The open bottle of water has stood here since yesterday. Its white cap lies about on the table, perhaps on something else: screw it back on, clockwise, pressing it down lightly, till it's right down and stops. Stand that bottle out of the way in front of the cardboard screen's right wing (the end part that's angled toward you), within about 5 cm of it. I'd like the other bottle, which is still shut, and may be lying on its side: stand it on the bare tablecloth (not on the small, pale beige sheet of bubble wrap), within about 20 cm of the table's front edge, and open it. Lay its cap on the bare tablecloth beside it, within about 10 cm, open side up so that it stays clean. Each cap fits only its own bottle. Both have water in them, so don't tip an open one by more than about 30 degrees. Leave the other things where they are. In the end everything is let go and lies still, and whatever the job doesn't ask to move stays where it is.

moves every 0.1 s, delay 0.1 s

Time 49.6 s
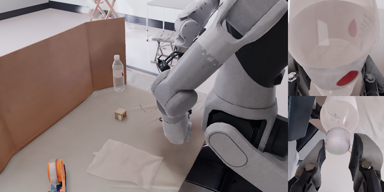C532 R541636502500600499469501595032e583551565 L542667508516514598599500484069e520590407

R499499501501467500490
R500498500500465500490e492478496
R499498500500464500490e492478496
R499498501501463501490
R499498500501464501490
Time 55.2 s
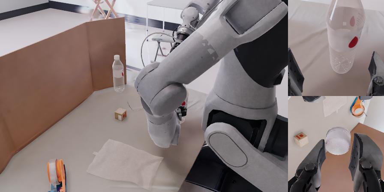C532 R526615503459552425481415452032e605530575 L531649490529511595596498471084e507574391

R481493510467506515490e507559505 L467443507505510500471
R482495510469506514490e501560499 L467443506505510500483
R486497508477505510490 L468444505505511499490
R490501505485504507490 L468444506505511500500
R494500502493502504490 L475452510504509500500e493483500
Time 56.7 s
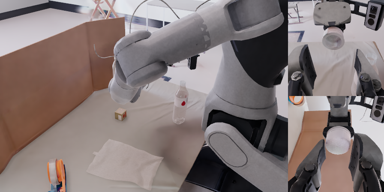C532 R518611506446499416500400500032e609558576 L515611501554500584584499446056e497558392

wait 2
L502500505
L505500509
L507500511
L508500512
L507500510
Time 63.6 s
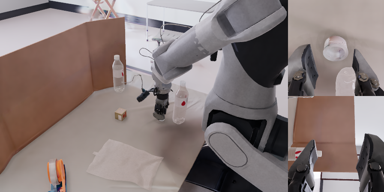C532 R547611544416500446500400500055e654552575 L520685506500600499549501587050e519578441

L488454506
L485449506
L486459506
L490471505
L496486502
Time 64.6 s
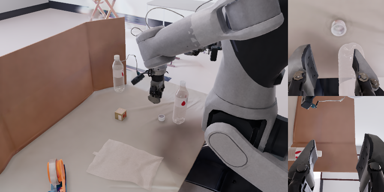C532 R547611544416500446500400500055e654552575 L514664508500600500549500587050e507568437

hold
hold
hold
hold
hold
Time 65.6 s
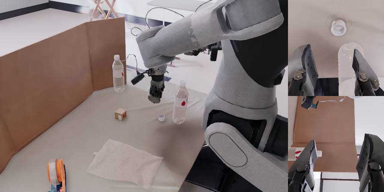C532 R547611544416500446500400500055e654552575 L514664508500600500549500587050e507568437

done
